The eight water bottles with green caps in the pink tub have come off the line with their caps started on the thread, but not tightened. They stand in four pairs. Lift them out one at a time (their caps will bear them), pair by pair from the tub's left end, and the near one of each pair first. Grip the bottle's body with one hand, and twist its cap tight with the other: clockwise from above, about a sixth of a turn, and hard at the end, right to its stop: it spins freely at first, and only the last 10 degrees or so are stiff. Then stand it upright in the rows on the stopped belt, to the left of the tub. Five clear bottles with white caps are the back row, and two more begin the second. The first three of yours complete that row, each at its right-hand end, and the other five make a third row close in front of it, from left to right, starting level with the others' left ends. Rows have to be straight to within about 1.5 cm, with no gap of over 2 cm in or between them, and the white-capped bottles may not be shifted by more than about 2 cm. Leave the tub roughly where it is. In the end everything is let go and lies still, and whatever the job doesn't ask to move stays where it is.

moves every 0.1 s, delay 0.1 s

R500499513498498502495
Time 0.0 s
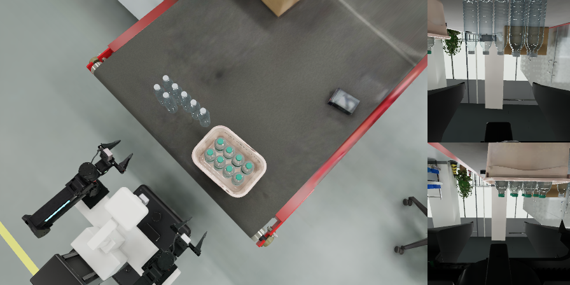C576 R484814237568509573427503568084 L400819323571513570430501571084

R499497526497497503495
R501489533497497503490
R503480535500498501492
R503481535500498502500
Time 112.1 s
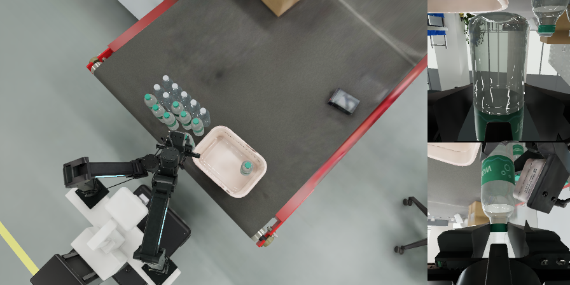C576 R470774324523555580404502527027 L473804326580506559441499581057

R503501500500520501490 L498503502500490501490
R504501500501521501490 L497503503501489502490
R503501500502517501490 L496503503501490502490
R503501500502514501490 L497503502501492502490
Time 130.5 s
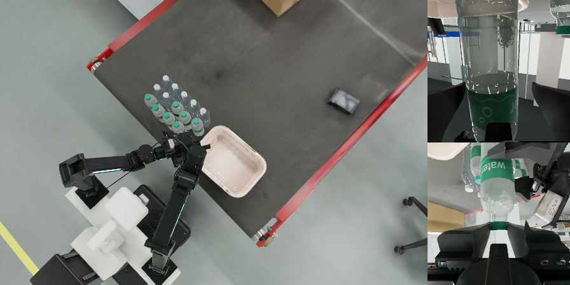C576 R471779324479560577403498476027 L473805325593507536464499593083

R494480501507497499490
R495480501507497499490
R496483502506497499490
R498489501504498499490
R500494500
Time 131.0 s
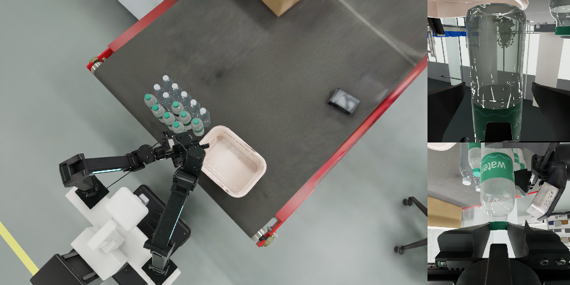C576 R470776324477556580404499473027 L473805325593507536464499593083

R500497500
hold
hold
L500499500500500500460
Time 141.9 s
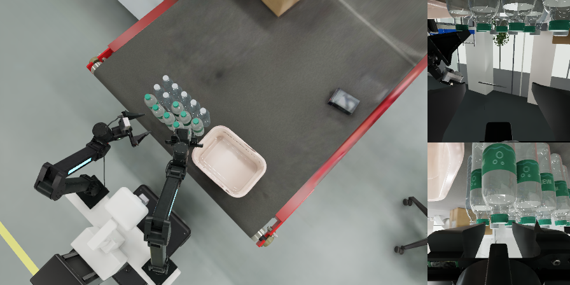C576 R468819342509551586400502510044 L426804348593506537463500593083

R500509497497500500500
R500496495
R500484492
R499469484500501500508
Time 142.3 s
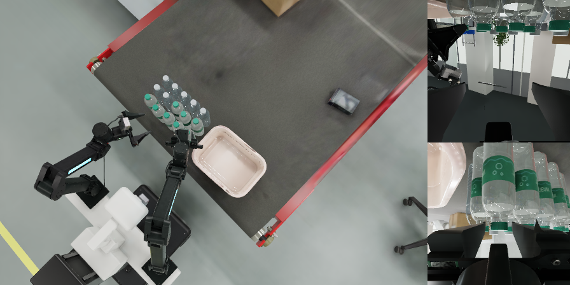C576 R468821340509554584400502509044 L426804348593506537463500593083

R498458477501501500508
R497458468500500500523
R496463463499500500520
R496471465499500501524
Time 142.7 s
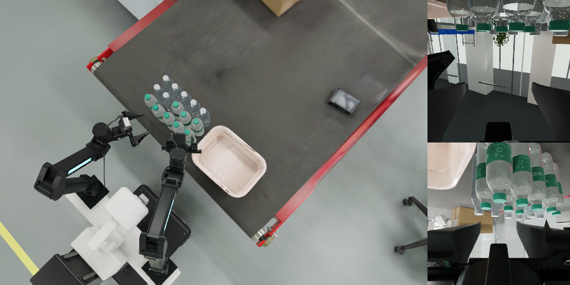C576 R467805331510553585401502510064 L426804348593506537463500593083

R496475469499500501515
R497486482499500501508
R499496493
R499502498
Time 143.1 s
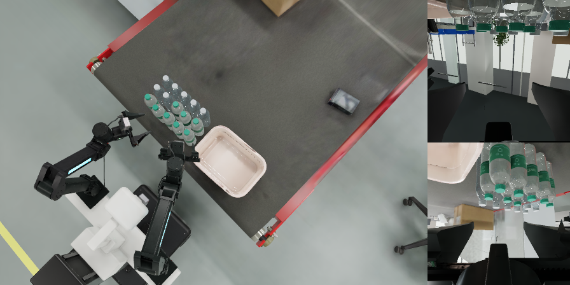C576 R466796321510553584401502510083 L426804348593506537463500593083

hold
hold
hold
hold
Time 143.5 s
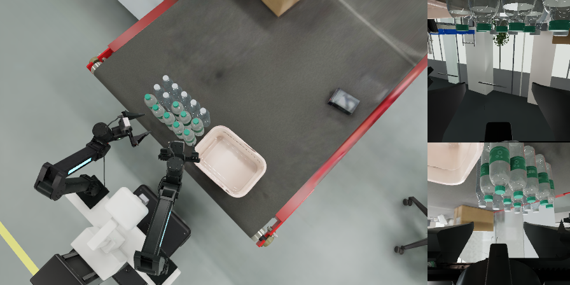C576 R466797321510553584401502510083 L426804348593506537463500593083

hold
hold
hold
hold
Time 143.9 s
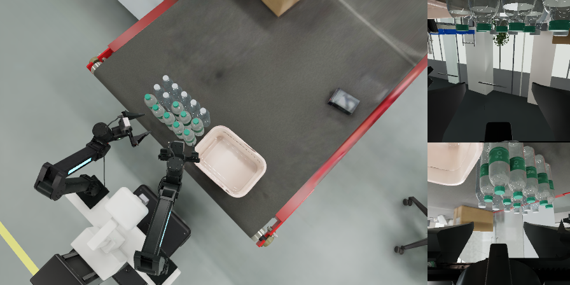C576 R466797321509554584401502510083 L426804348593506537463500593083

hold
hold
hold
hold
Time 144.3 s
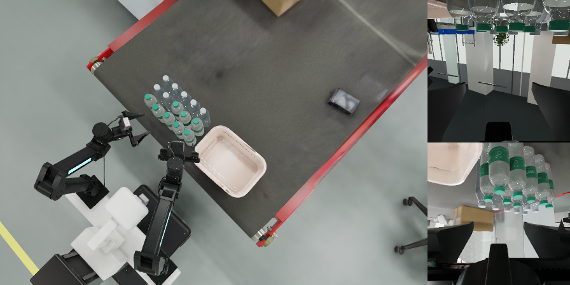C576 R466797321509554584401502510083 L426804348593506537463500593083

hold
hold
hold
hold
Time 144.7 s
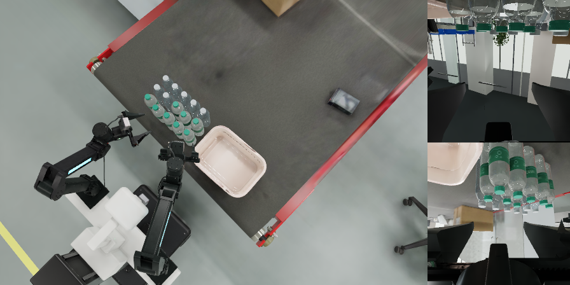C576 R466797321509554584401502510083 L426804348593506537463500593083

done
